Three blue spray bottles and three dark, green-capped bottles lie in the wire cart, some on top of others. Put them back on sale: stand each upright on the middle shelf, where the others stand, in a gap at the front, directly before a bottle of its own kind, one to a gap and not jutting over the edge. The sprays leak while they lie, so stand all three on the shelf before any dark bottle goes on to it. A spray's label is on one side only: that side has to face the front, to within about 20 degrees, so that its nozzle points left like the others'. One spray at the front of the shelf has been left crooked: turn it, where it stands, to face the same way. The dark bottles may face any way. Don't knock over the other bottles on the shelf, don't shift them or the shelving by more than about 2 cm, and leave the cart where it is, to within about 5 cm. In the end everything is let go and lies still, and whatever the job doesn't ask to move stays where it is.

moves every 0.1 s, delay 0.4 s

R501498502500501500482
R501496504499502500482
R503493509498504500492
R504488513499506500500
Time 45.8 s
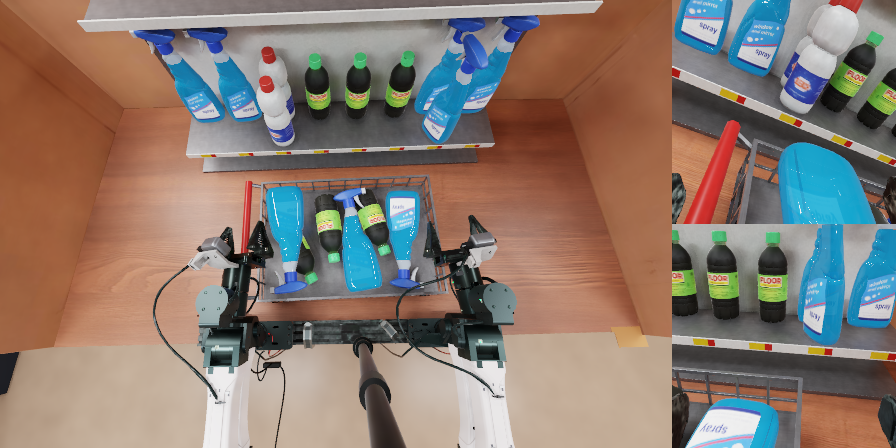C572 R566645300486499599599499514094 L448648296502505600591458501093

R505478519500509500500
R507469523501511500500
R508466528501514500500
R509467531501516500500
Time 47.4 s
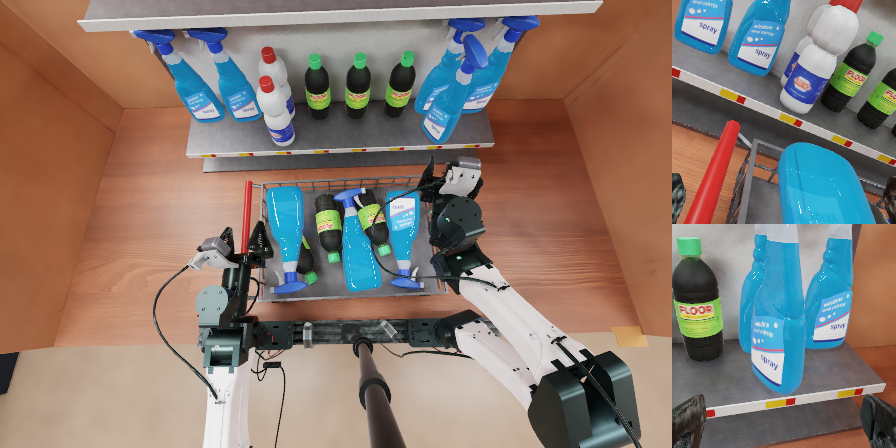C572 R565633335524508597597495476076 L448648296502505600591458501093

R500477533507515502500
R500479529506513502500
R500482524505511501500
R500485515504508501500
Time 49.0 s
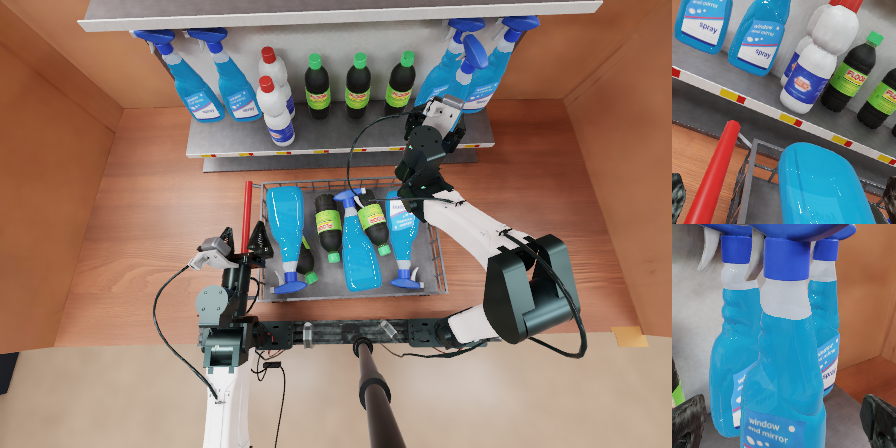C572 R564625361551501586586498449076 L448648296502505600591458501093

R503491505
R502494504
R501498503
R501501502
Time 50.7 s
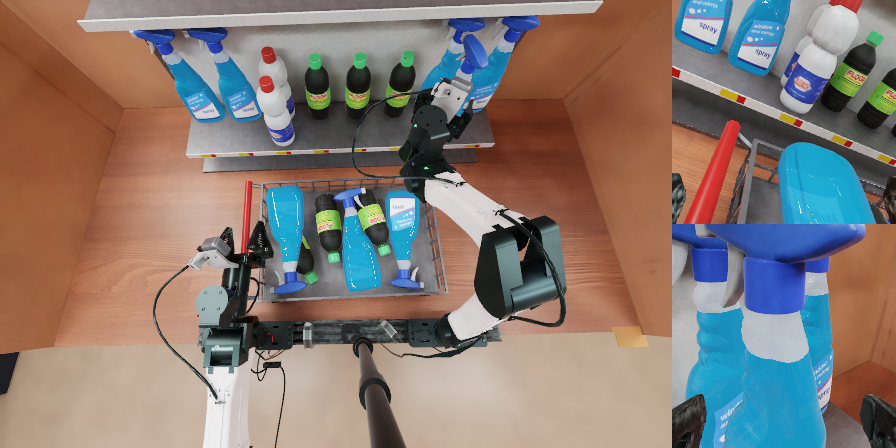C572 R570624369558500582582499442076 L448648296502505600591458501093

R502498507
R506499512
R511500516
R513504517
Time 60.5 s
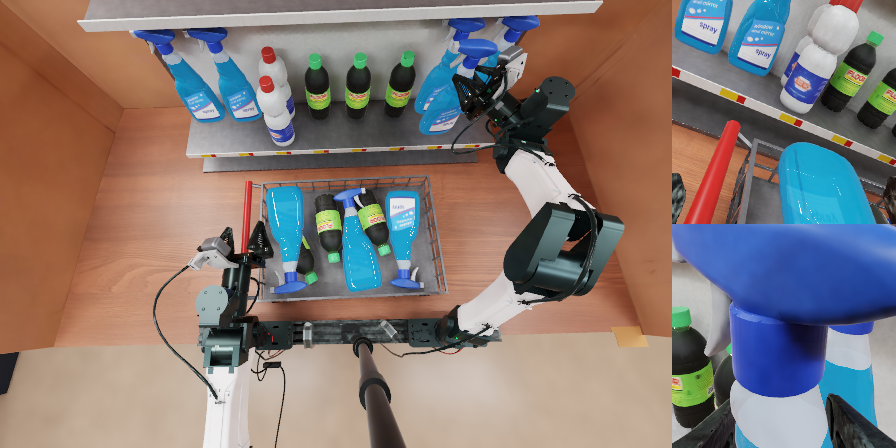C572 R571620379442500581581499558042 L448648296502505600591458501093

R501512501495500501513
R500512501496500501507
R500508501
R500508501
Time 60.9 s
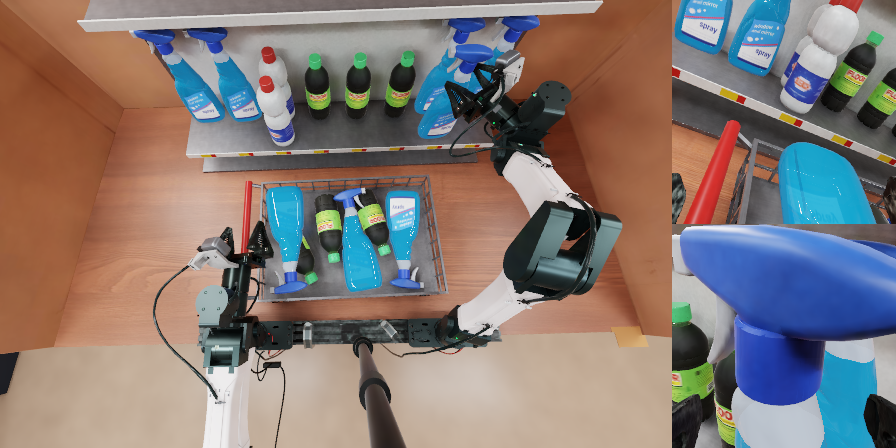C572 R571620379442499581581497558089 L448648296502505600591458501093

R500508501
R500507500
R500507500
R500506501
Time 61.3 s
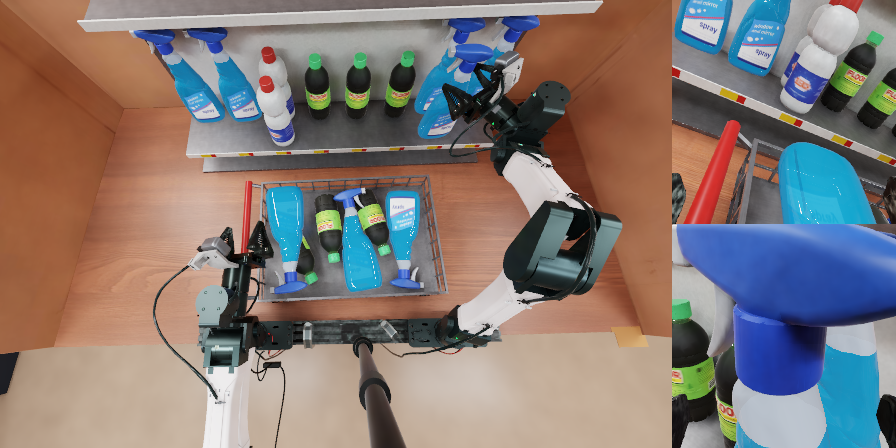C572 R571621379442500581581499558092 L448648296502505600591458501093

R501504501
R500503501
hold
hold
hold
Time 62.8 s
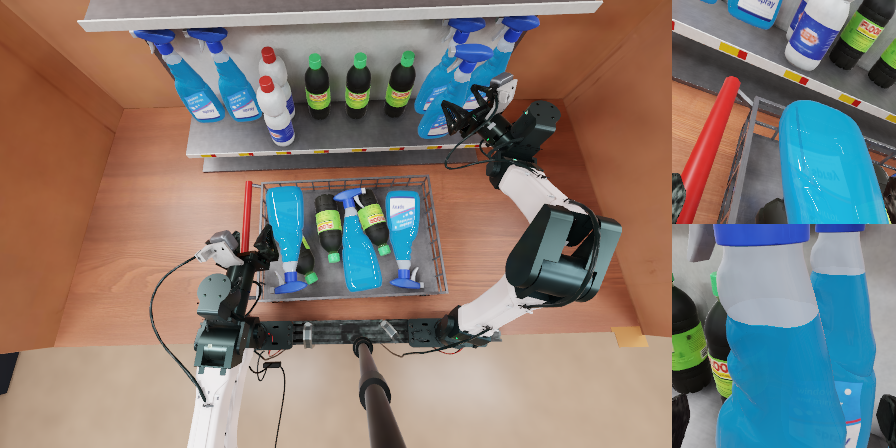C572 R576631373451506587587504549092 L452653295507531595592460506093

R503477457496505493500 L509489500487502504500
R500479463498504493500 L508488501491502503500
R500477463499504492500 L508488501491501502500
R501481461496505492500 L510489500488501502500
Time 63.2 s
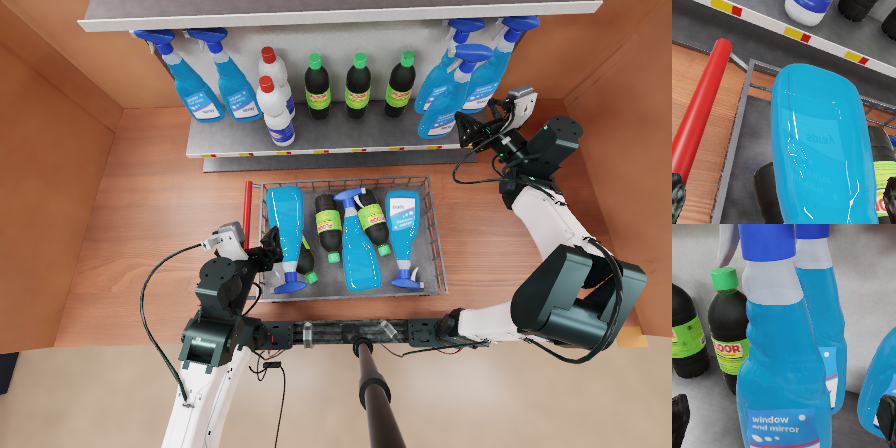C572 R581627360460515590592508539092 L456654293510549586594466508093

R501483465497504492500 L510487502490501502500
R502479464499504491500 L510487503490501502500
R502483461497505492500 L510488501489501502500
R502483464498504493500 L510488502491500502500
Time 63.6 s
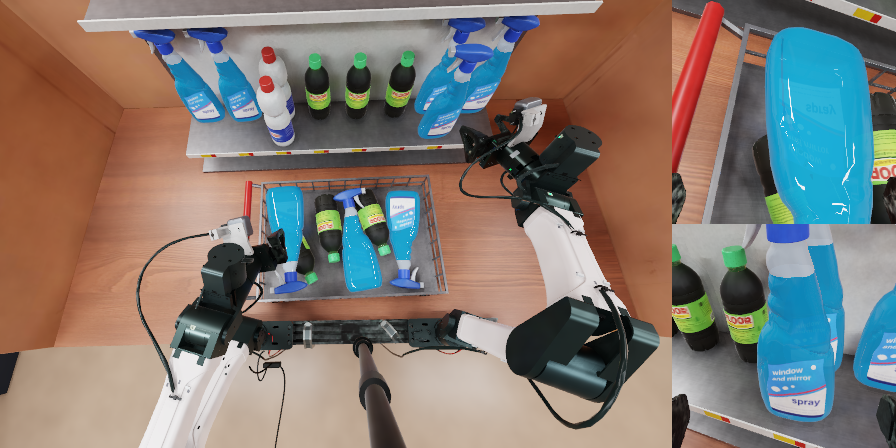C572 R581627346466529589594509533092 L459655291511566574596473510093

R502482464498504492500 L512489502490500502500
R501485461496505492500 L512489501489500502500
R501483464497504492500 L511489503491500502500
R502477466500504492500 L511494505492500501500
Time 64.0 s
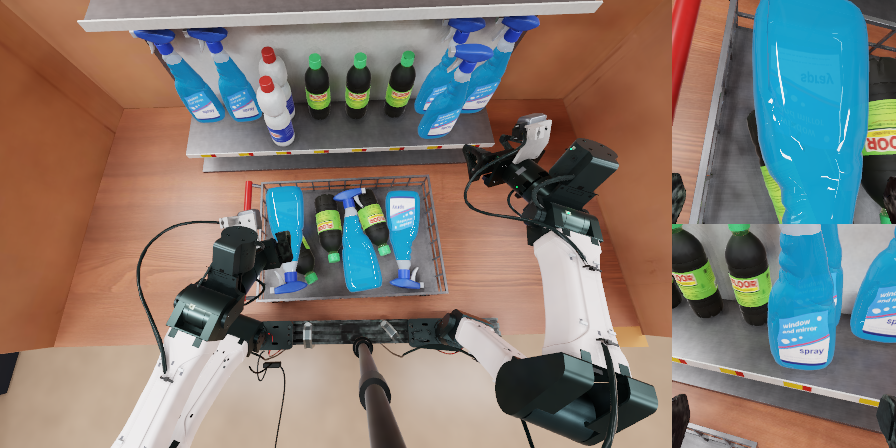C572 R581625333471539587596508528092 L463655290511578561597479511093

R502477469500504492500 L510498506493500501500
R502474472502503492500 L510499506494500501500
R502472478503502492500 L509498505495501500500
R502473487505501493500 L507495504
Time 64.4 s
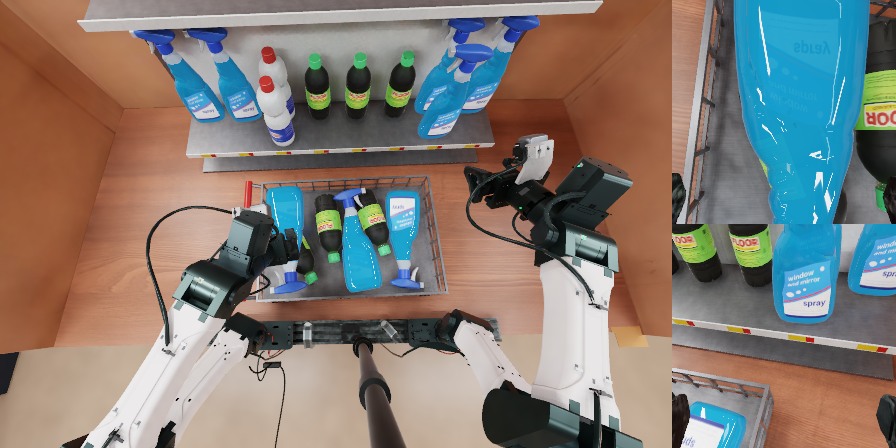C572 R580628320477552582597509522092 L466656289508588547598484512093

R501476490505501494500 L506492504
R501478489504501495500 L505491504
R500477487504501495500 L505491504
R500475489506501495500 L505490504
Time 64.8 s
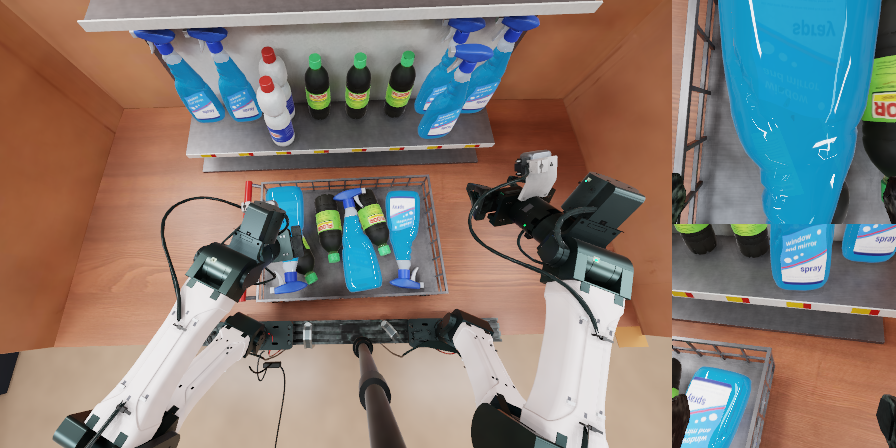C572 R581627313481557580598506519092 L467658290506591541598487512093

R500476490506500495500 L504493503
R500477490505500496500 L502497501
R500478490505500496500
R499477492506500496500
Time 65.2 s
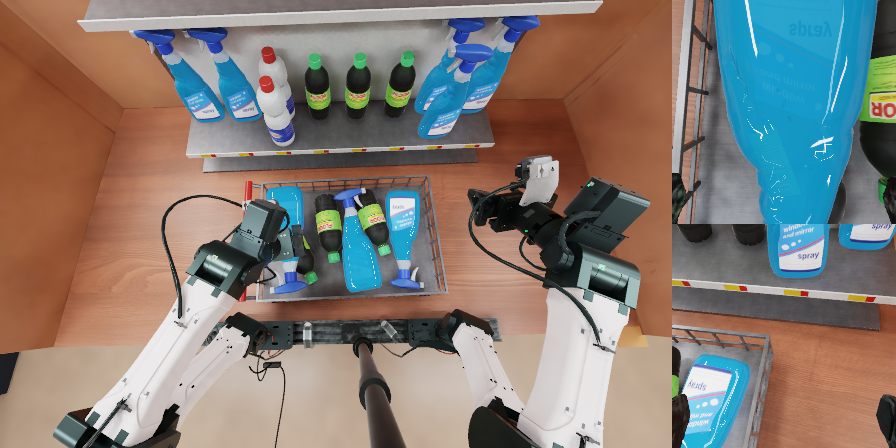C572 R581627310483559579598505517092 L468657290507591542598486512093

R499477495506500496500
R499478497506499496500
R499479498506499496500
R499480499506499497500
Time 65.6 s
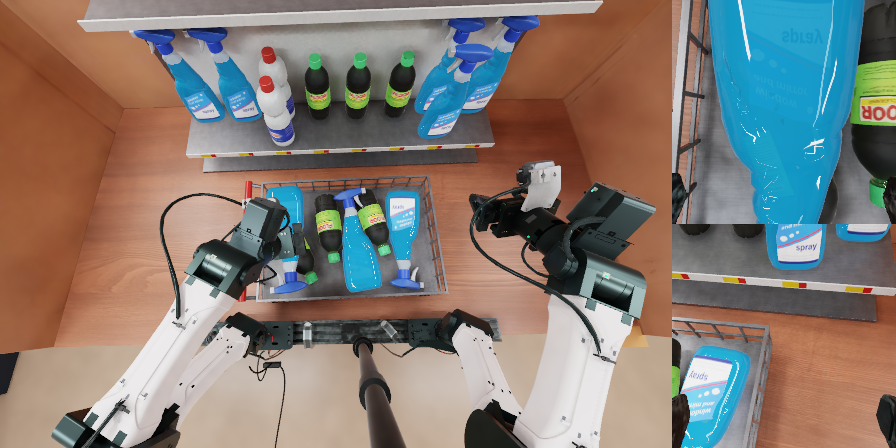C572 R581627307485561578599505516092 L468656291508590542598486512093

R498479499507499497500
R498483499506499497500
R498489499504499498500
R499495501
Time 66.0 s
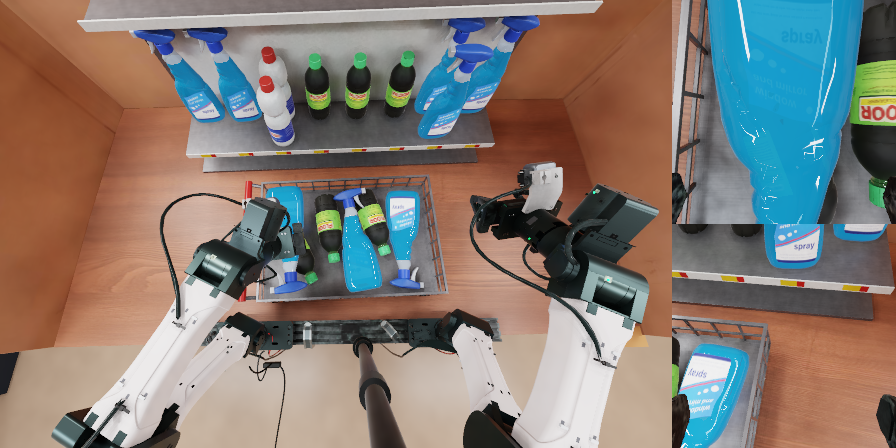C572 R581625307486560579599503515092 L468656291508590542598486512093

hold
hold
hold
L501512507501500498500
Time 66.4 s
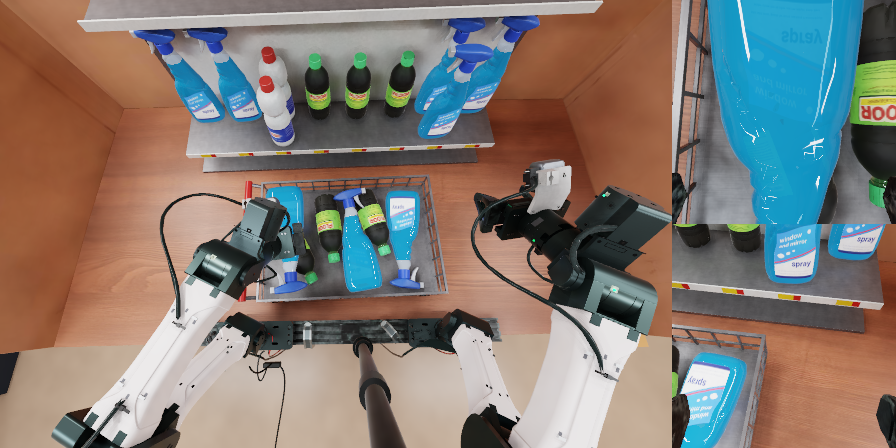C572 R581622306487558581599500516092 L468656291508590542598486512093

L502525513501500497500
L500527508
L495526497495501501500
L496515496497501501500
L496512497
L496512496
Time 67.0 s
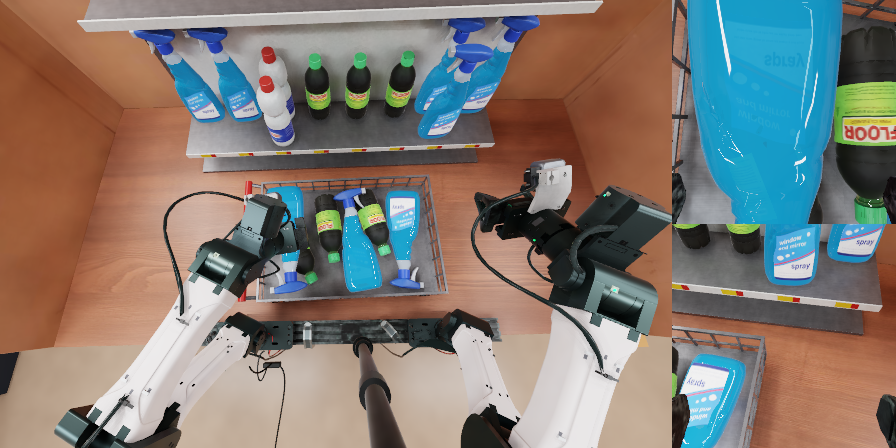C572 R581621306487557581599500516092 L470659295511588545598482512093

L496512496
L497515500
L499517505
L500520507
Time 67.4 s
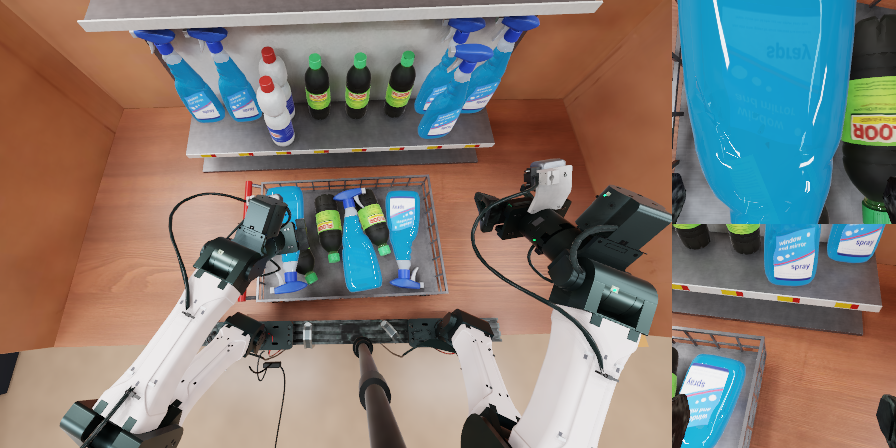C572 R581621306487557581599500516092 L470660294512589544598482511093

L500521506
L500520505
L500518505
L500516504
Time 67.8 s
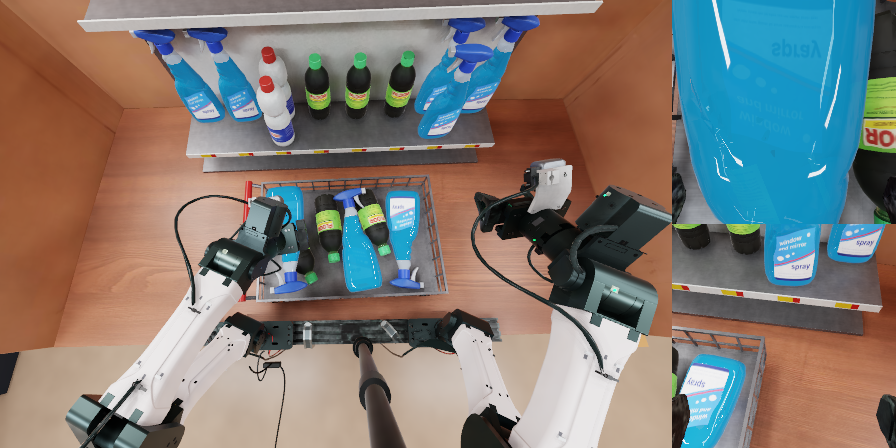C572 R581621306487557581599500516092 L469665296511589544598482511093

L500514503
L500509501
L499506499
L499503499499500500460
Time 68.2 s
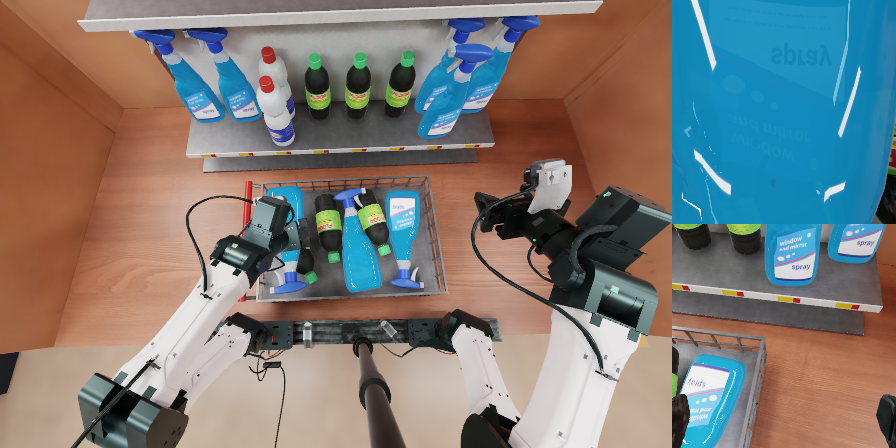C572 R581621306487557581599500516092 L470671299511589544598482511093

L499503499499500500460
L499503499499500500460
L499503499499500501460
L499503499499500501460
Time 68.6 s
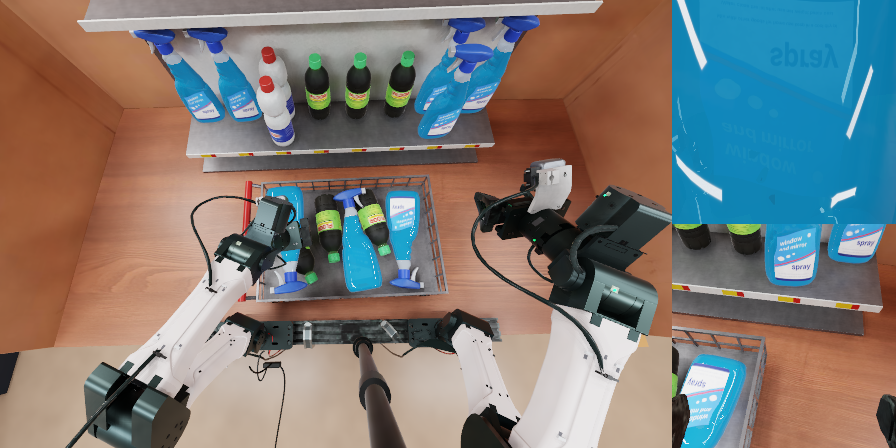C572 R581621306487557581599500516092 L470672299511589544598483511083

L499496499
L500490499
L500479499
L501468501
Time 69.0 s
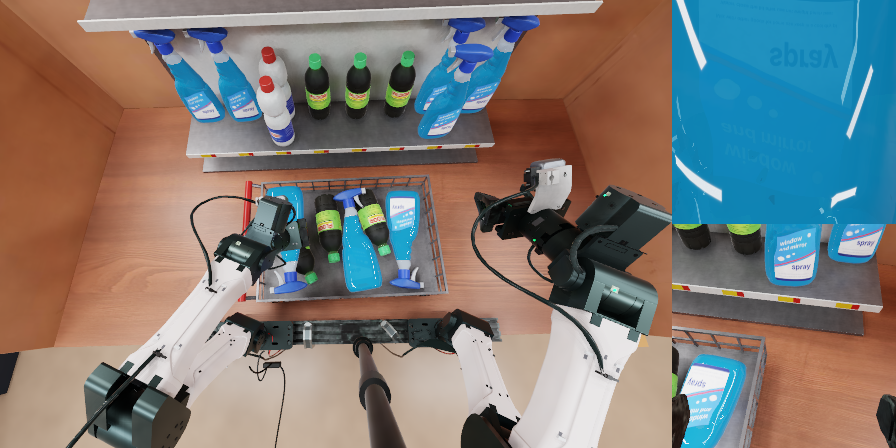C572 R581621306487557581599500516092 L470672299511589543598483511082

L502462506503500499490
L505455513507499497490
L506457518510499497490
L507462520511499496490
L505469517510499497490
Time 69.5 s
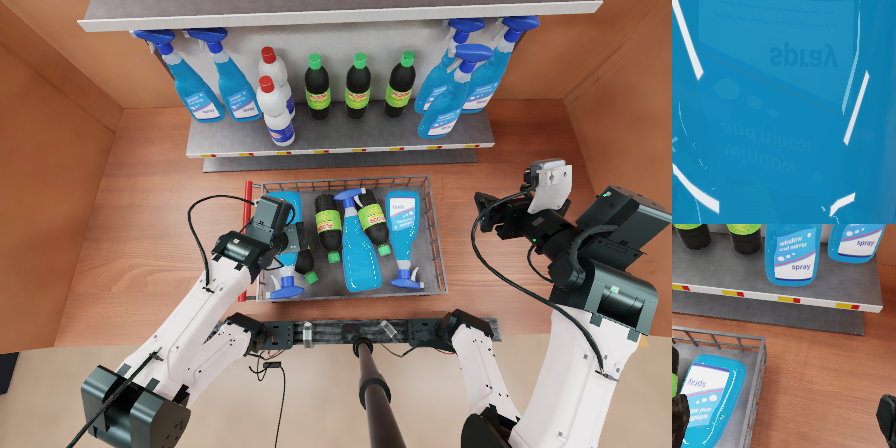C572 R581621306487557581599500516092 L468671294508594534598487512082

L504472515509499497490
L505472515509499497490
L505472515509499497490
L504474514509499497490
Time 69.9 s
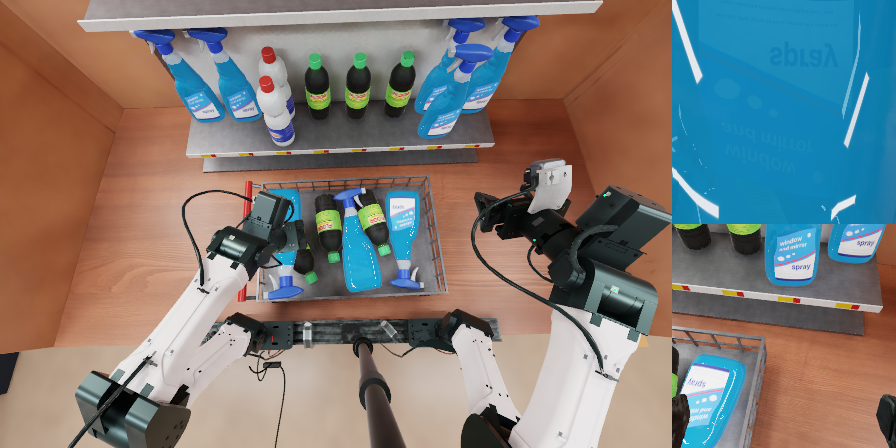C572 R581621306487557581599500516092 L469667295509593535598486512082

L502481510507499498490
L501488505505499499490
L500492503503499500490
L499494503
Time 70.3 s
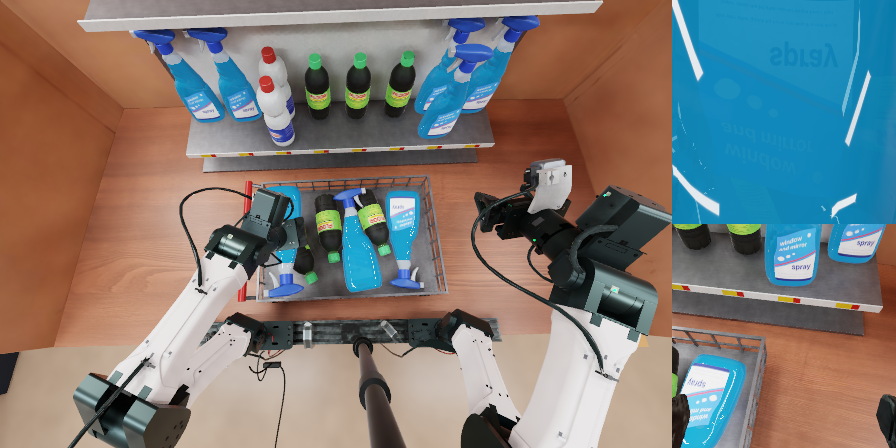C572 R581621306487557581599500516092 L470664297510592539598484511082

L499496502
hold
hold
hold
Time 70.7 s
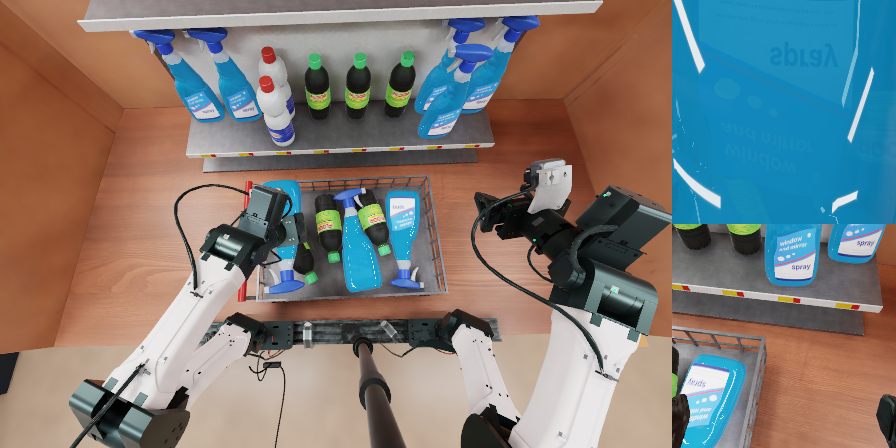C572 R581621306487557581599500516092 L470661299511590542598483512082

hold
hold
L503493501499500498490
L506486502498499497490
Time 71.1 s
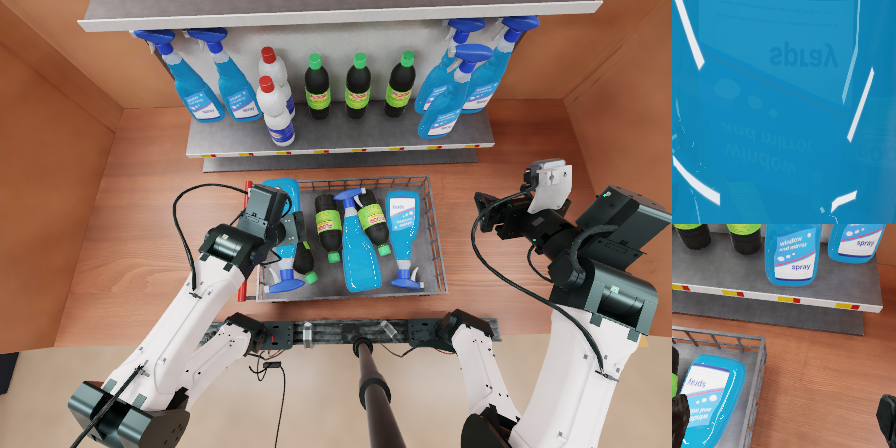C572 R581621306487557581599500516092 L469661299510590542598483512082

L514482505495497492490
L521483506492496488490
R497499500502498501486 L530489506486494484490
R493498502504496502486 L536491505483493481490
R486497504506493503493 L541492506481492479490
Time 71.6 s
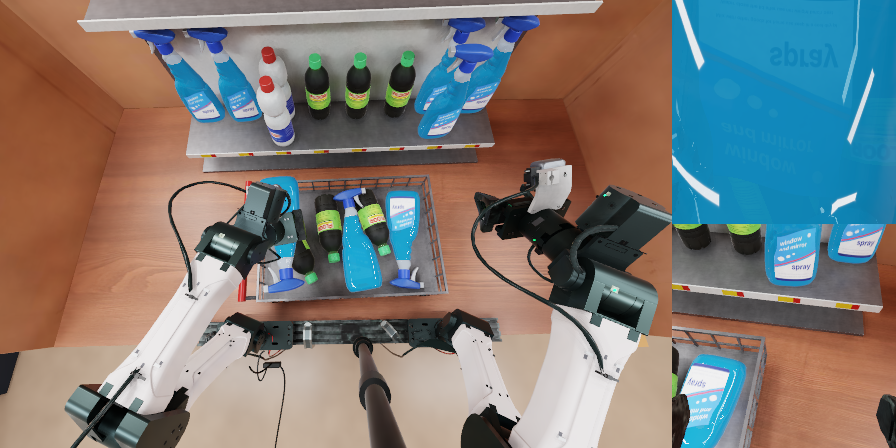C572 R581621306487557581599500516092 L471654300512590542597480515082

R482498503508490504500 L543491505481492478490
R476499503510487506500 L544491504480491477490
R470497504512484507500 L545491503479491477490
R467497503513482508500 L546490503478491477490
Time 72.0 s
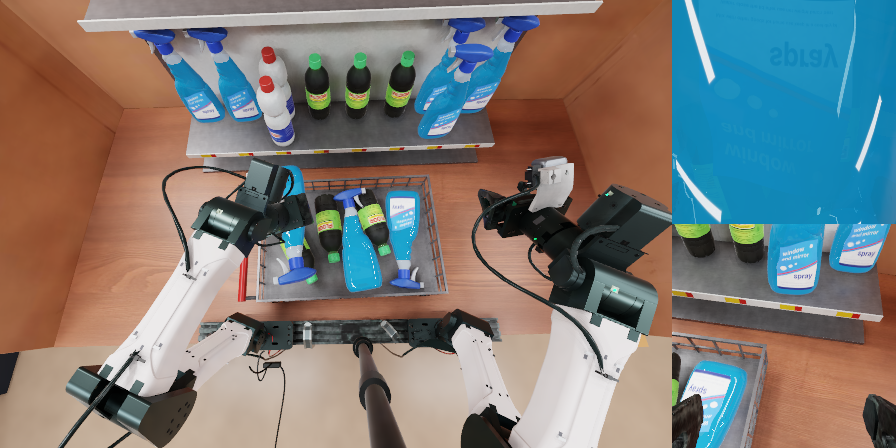C572 R580619308485552584598499519079 L478649303520592534592470525082

R466498501512482508500 L546489502477492477490
R465499499511481509500 L547487502477492476490
R465499498510480509500 L547486502477492476490
R467500497509480509500 L548484501476492476490
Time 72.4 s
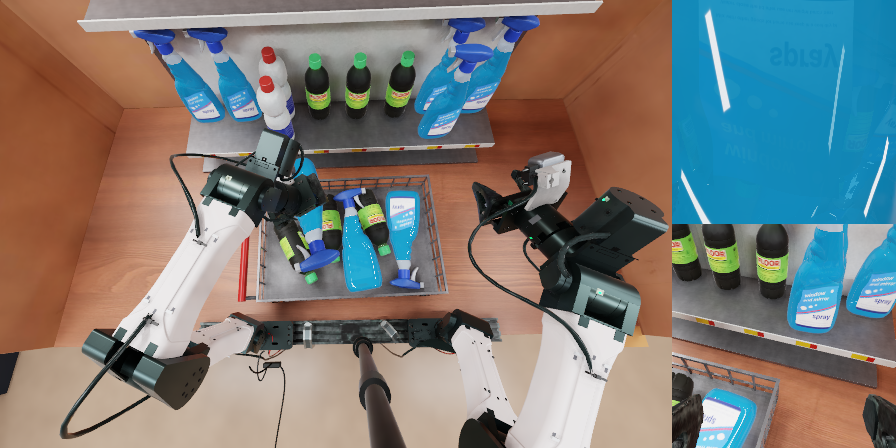C572 R573614312469534589594496534079 L490642308537590521580457543082

R468501496509480509500 L547483500475493475490
R469500495509480509500 L547483500475493475490
R470501495507479509500 L547482500474494475490
R472501496505480508500 L547481500473494475490
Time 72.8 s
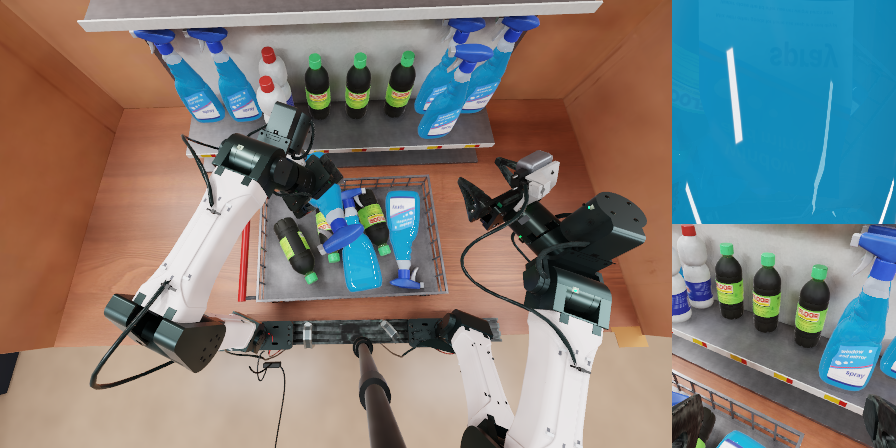C572 R563609313451515586586490551079 L501636312552584513565451558082

R473502496504480508500 L547480500472495475490
R474504497503481507500 L545479500471496475490
R475505496501481507500 L544478500471496475490
R484510497496487506500 L534485496476499480490
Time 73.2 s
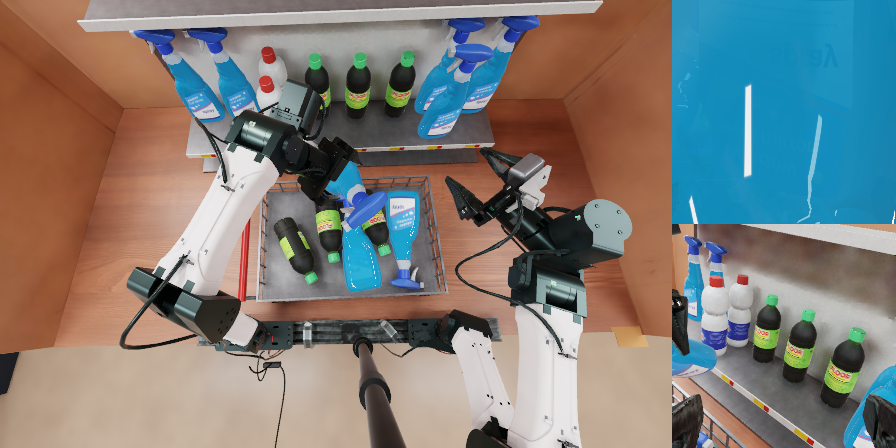C572 R555603312435498576575481563079 L511630316565576507550450570082

R485509497496489505500 L531485495477500481490
R484506497498490504500 L529484496479501482490
R484506498499490504500 L529484498480502482490
R489510500496493504500 L524488494482503485490
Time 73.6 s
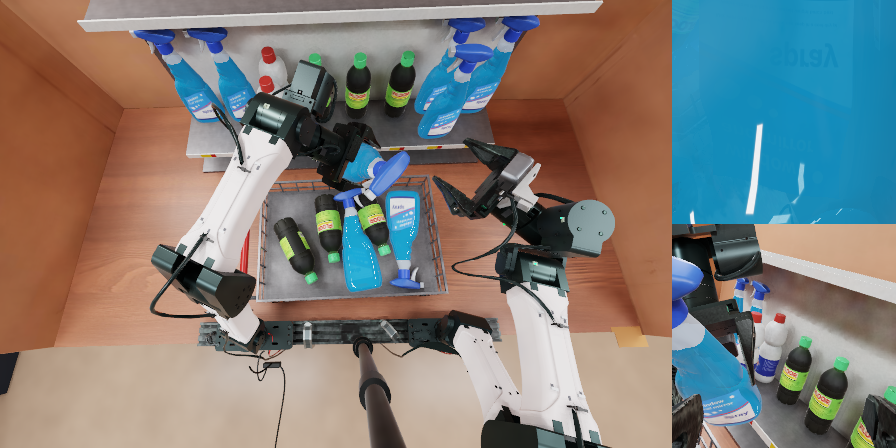C572 R547600311421488560561474575079 L522623321578563501534457584082

R490511502494495503500 L518494491485505488490
R489509502495496503500 L514497490489505490490
R489506502497497502500 L512498490491506491490
R491505503497498502500 L511499490491506492490
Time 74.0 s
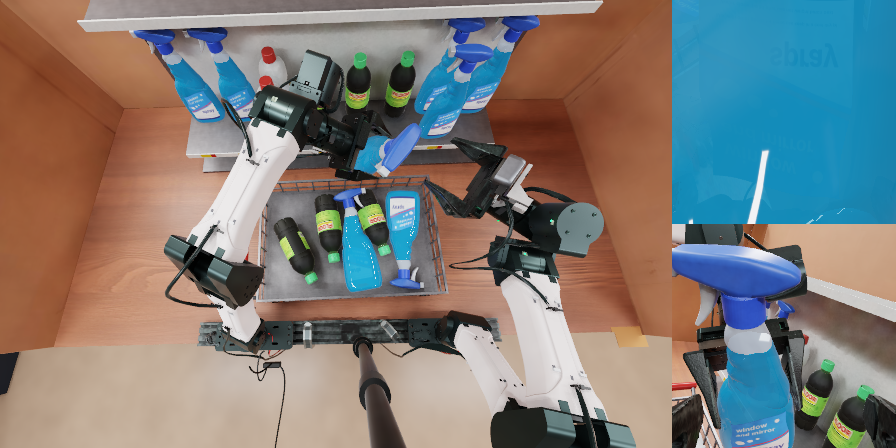C572 R542598309415484550553470579079 L527619323583555499526463590082

R492504504498499502500 L510501488491507492490
R492502505499499502500 L510501488492507492490
R493500505500500502500 L509500489492507493490
R495500506 L507501491493505494490
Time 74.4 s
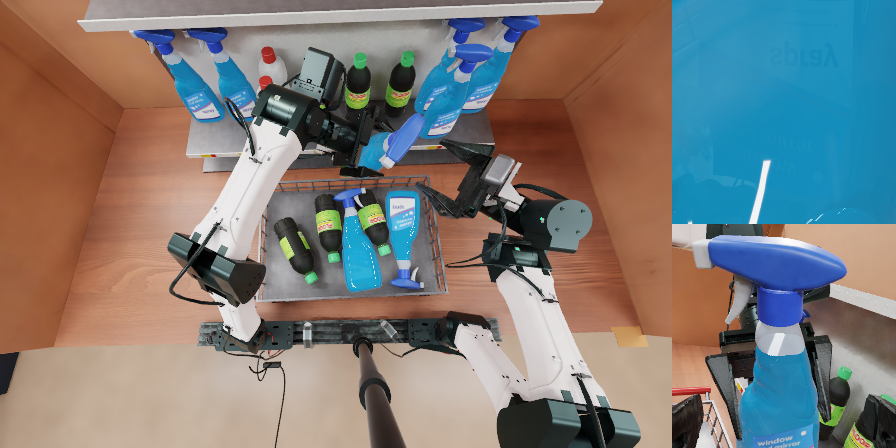C572 R539599309413484546549471582079 L528618324584554499524464590082

R498499506 L505501493495504495490
R500498506500503502500 L503498494497503496490
R502498506500503502500 L501498495498502497490
R502498506500503502500 L500500497
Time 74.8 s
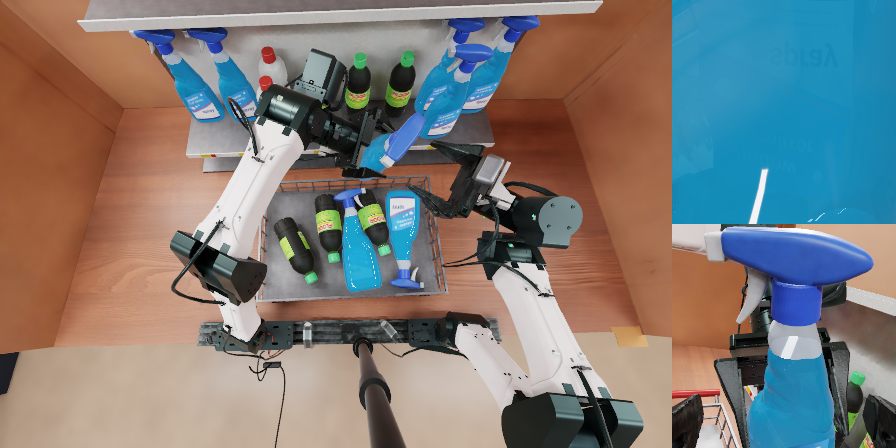C572 R536600309411483542545471584079 L530619322586550493526468591082

R502499505499503502500
R502499505499503502500
R501499504499502502500
R501500503 L499498500
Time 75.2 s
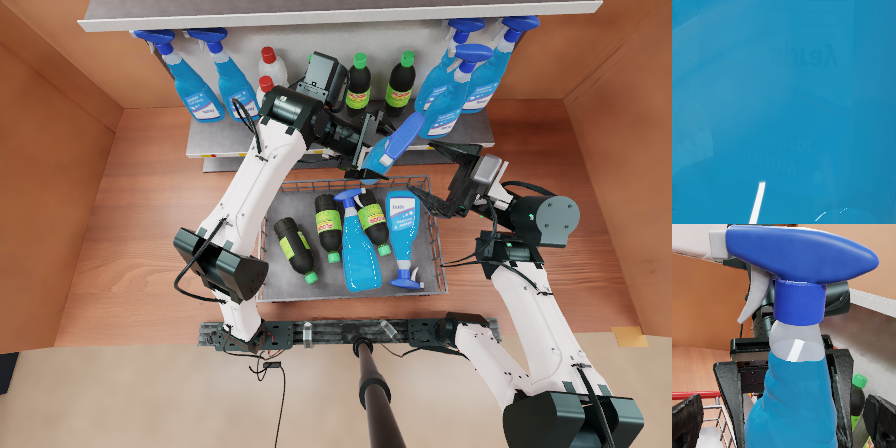C572 R536600309411483542545470584079 L530618321588547490527470591082

R500500502 L499498500
L499498500
L499498500
L499498500
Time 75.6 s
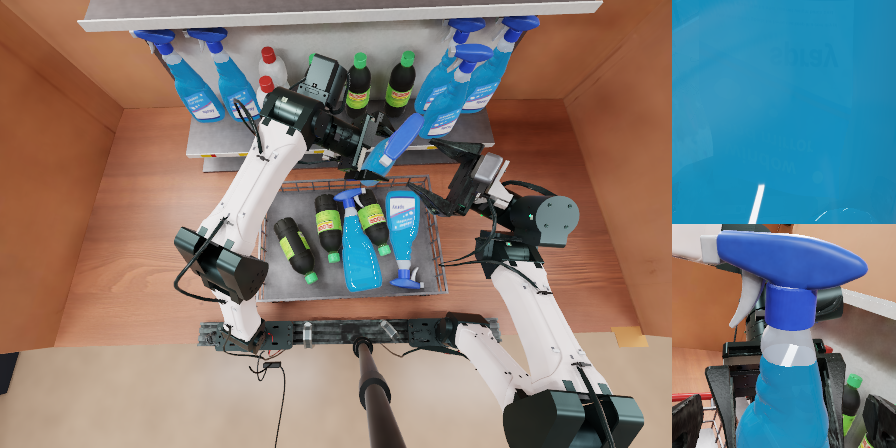C572 R536599310412482544548471583079 L530619321588547490527470592082

hold
R492504504499505504500
R485508508498510508500
R489509508498510507500
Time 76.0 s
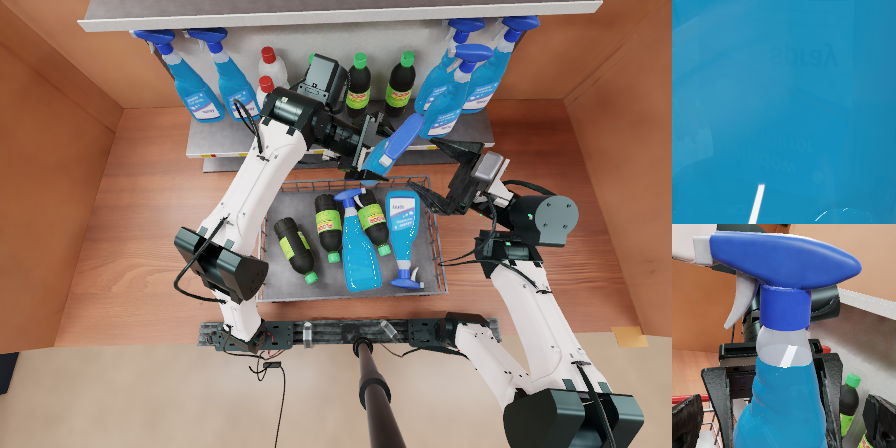C572 R536599310412482544548472583079 L530619321588547490527470591082

R500505507500510504500
R505500504502507501500
R504501501502504500500
R502503498502502499500
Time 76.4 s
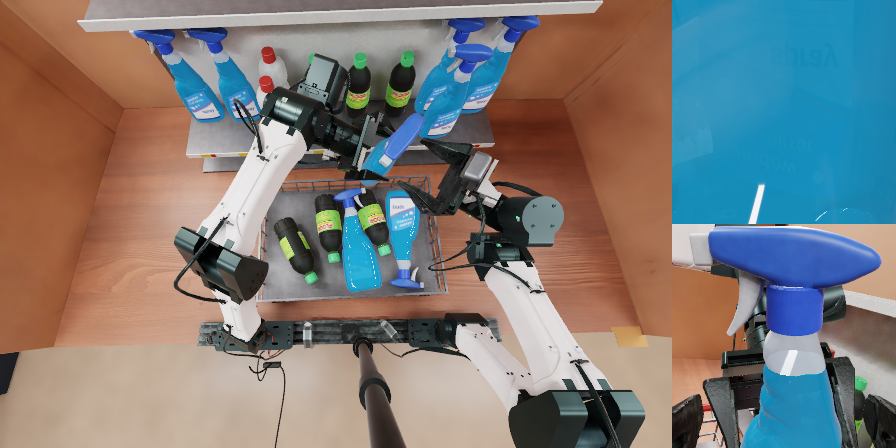C572 R531601311415478547552478583079 L530619321588547490527470591082

R501504498
R495501501
R489497505
R485496509
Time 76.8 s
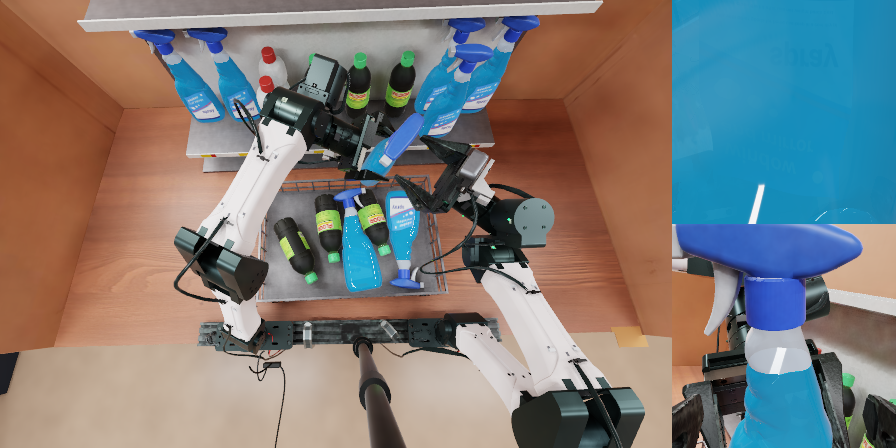C572 R532601313418476552557479580079 L530619321588547490527470591082

R486494512
R490490512
R493488511
R493488510
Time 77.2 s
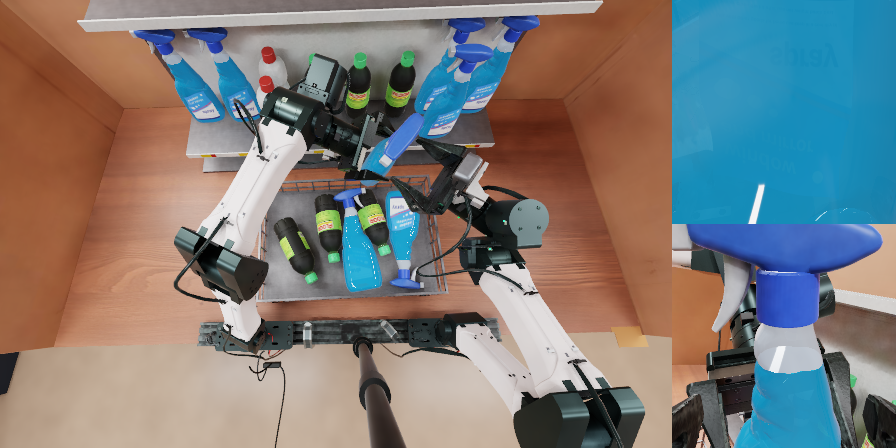C572 R529602313417477551556478580079 L530619321588547490527470591082

R492490510
R494491508
R494490508
R493490508
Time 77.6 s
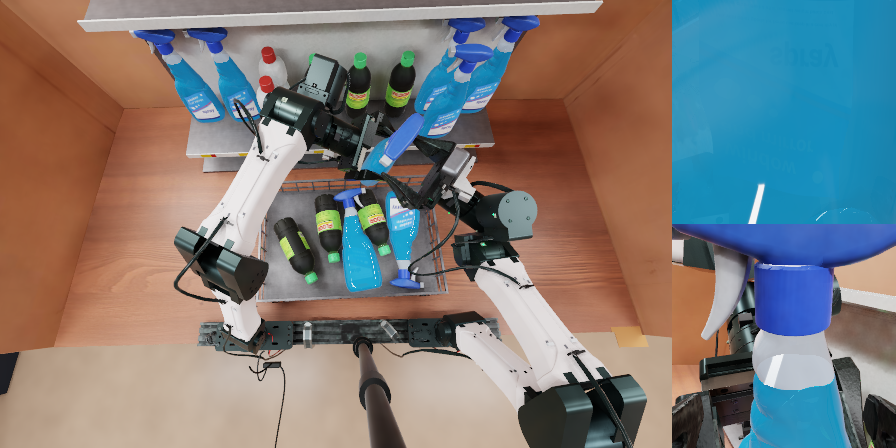C572 R526601315418477552557478579079 L530619321588547490527470591082

R493491507
R496492506
R498492505
R499492505
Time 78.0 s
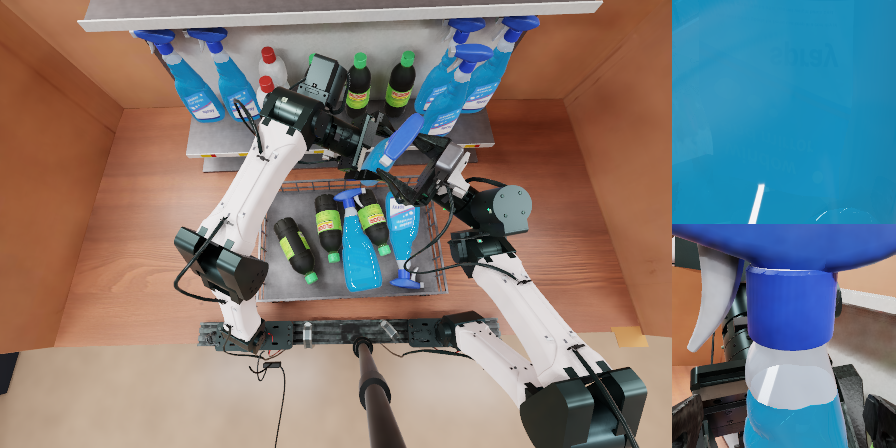C572 R524601317418477552557477579079 L530619321588547490527470591082

R498492504
R498493504
R499495502
R499497501500500500460
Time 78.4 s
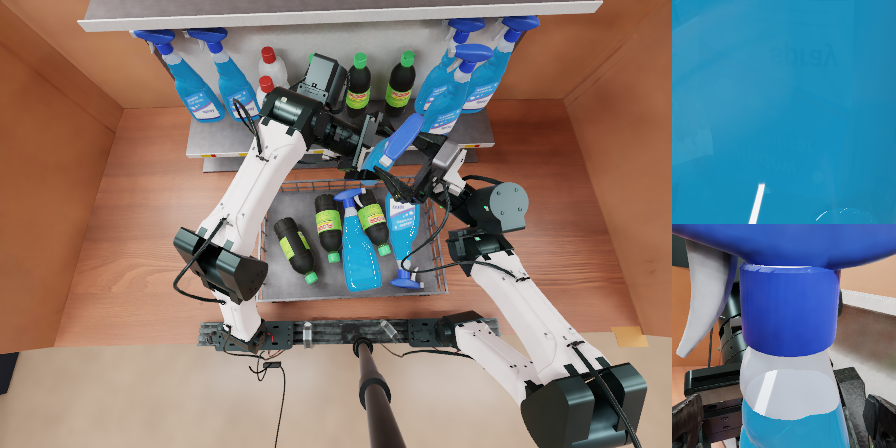C572 R523600317418477553557477579079 L530618321588547490527470591082

R499499500500500500460
R499499500500500500460
R499499499500499500460
R500499499500499500460
